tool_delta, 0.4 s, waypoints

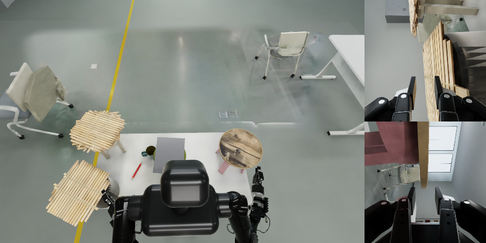R 524 1181 357, 23 0 97, 0 -100 0, 31. L -445 1145 200, -67 19 72, 13 98 -13, 27. Camera 1431, 1 85 52, 100 -2 0

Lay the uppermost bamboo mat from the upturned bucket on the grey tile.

R500500500500500500501 L456521484496500501501
